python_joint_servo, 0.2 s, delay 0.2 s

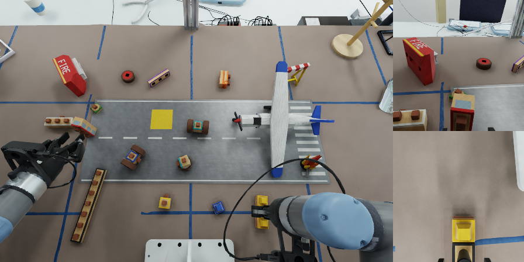R joints 11 -83 125 -89 97 -92, 202 -228 71, 0 0 -100, 9 100 0, 48. L joints -12 -84 -106 -143 -43 -69, 428 362 97, 83 -10 -54, -11 -99 2, 48. Camera 226 -18 691, 35 -1 -94, -1 -100 1
right.servo_j([0.190, -1.445, 2.180, -1.547, 1.696, -1.611])
right.gripper.move(0.048)
left.servo_j([-0.214, -1.469, -1.853, -2.504, -0.753, -1.209])
left.gripper.move(0.048)

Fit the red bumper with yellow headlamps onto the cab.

right.gripper.move(0.049)
left.servo_j([-0.194, -1.489, -1.681, -2.812, -0.731, -1.024])
